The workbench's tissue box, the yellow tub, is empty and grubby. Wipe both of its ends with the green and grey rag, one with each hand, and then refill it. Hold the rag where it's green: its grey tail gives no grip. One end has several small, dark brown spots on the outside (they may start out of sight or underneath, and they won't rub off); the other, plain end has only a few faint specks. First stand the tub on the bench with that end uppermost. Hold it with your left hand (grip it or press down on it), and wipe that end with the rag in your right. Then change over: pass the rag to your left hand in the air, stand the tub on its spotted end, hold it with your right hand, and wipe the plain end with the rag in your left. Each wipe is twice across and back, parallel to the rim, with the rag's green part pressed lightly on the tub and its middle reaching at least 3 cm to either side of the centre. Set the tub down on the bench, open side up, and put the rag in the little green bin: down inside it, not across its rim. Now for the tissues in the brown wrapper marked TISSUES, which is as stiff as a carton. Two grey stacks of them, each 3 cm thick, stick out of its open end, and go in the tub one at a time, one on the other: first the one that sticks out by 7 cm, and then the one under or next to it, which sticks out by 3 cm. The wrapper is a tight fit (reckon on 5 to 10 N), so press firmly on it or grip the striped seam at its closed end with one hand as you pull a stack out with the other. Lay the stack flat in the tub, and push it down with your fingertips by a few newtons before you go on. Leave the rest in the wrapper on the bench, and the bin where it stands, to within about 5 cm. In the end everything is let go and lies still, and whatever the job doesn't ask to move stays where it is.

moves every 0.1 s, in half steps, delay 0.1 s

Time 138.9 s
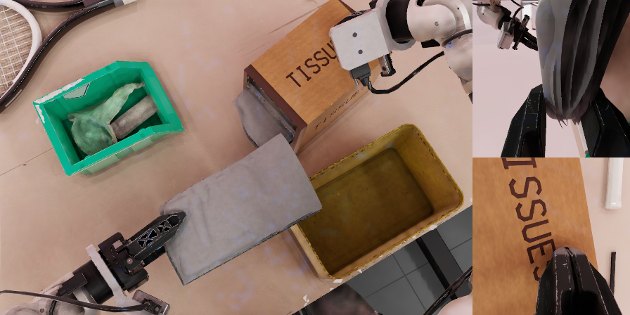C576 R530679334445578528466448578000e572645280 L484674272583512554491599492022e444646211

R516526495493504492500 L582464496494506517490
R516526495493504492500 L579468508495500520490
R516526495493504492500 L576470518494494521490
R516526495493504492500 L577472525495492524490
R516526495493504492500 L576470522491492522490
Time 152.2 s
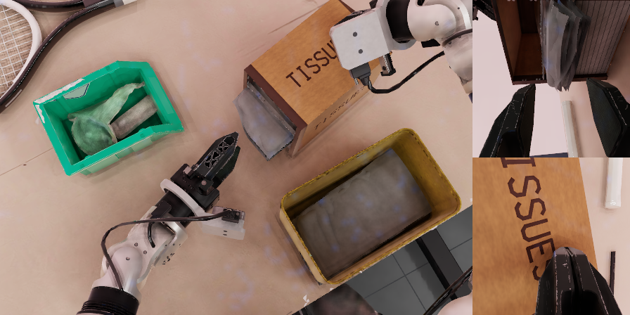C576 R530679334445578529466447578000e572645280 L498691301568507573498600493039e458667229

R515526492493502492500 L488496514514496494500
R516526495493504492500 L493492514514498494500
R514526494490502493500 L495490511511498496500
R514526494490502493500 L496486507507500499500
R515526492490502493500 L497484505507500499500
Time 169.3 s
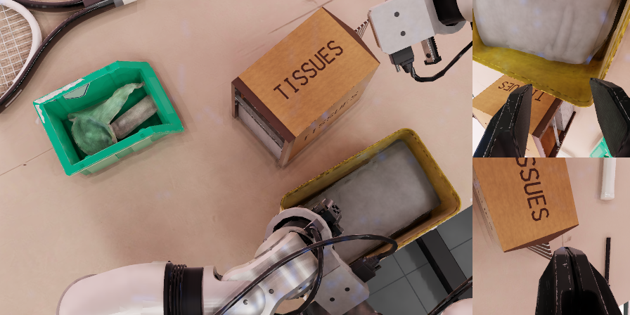C576 R539664330449582526465453581000e576635277 L522678273537587533427549452044e465643248

hold
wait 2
L527508509496500491460
L555518521489500481460
L560522523487500480471
L563516527485500481491
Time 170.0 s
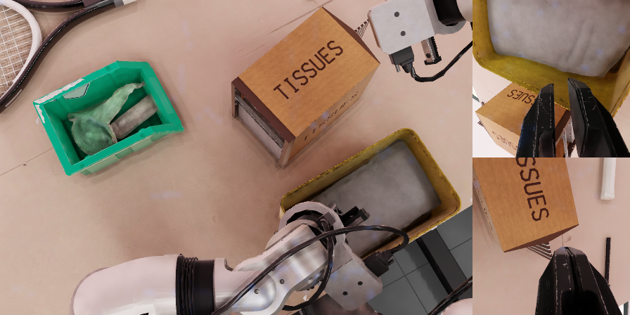C576 R539664330449582526465453581000e576635277 L528680274543585531431553451005e468645249

L567508527485498481500
L564506523485498481500
L541530516490498488500
L521548511493498492500
L510548503
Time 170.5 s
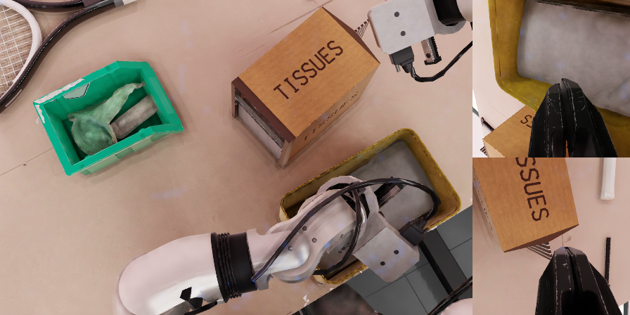C576 R539664330449582526465453581000e576635277 L541683279553581524438556445000e477649252

L504542502
L503538499
L504538497
L502524496
L502520496
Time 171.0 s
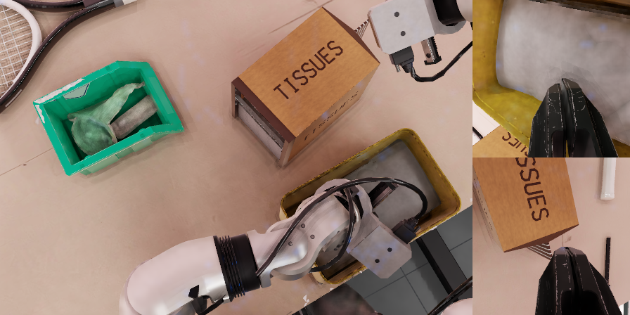C576 R539664330449582526465453581000e576635277 L541691280554581523439556444000e478654251

L502520496
L502522496
L502520496
L503522495
L503524495
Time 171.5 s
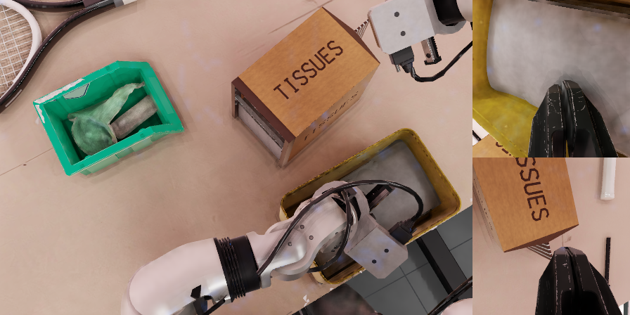C576 R539664330449582526465453581000e576635277 L541695281554581524440557444000e478656251

L501520494
L499516493
L498514490
L498514490
L497514492
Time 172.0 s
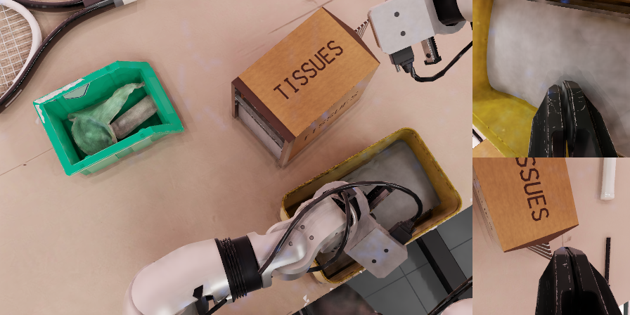C576 R539664330449582526465453581000e576635277 L542696281555580525440558445000e478656251

L497514492
L498512490
L498510490
L498510490
L497510492
L497510492
L498512490
L497510492
L497510492
L497510492
R498500499500500500540 L497482492
R500500500500500500540 L497452492
R500500500500500500540 L500430491
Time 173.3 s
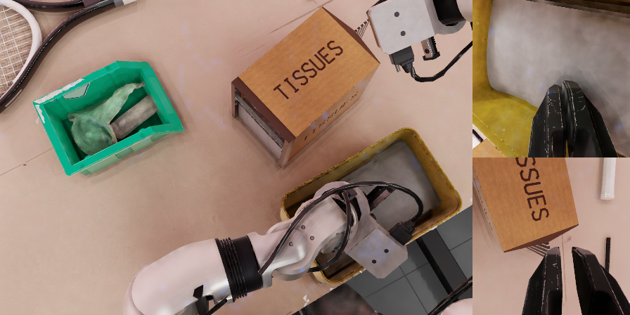C576 R539664330449582526465452581020e576635277 L541695281554581524439557445000e478656251

R500500500500500500540 L505438494
R500500500500500500539 L505446494
R500500500500500500524 L504452496
R500500500500500500508 L504452497
L504460497
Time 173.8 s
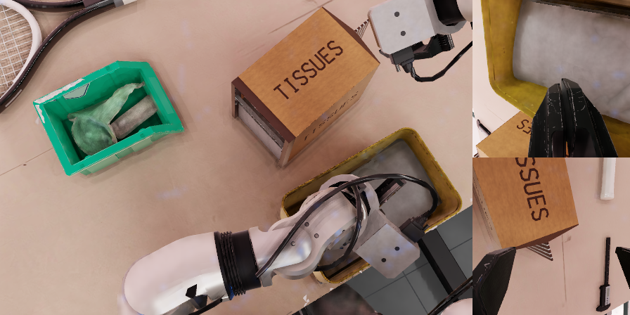C576 R539664330449582526465452581081e576635277 L541683280553582523438556445000e478650253

L503468499
L503472499
L503476499
L501476498
L501476498
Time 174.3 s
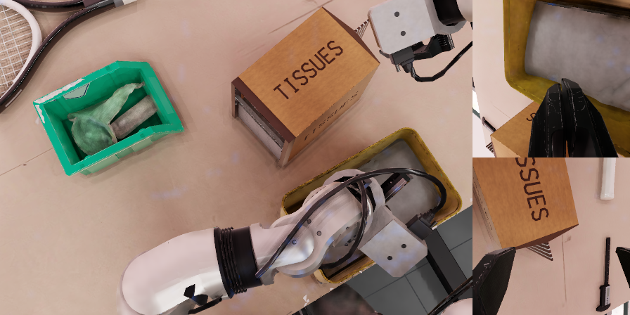C576 R539664330449582526465452581081e576635277 L542678280553581523438556444000e478647253

L503476499
L503484499
Re499490497 L503490499
Re501490498 L503494499
R499504497 L501494498
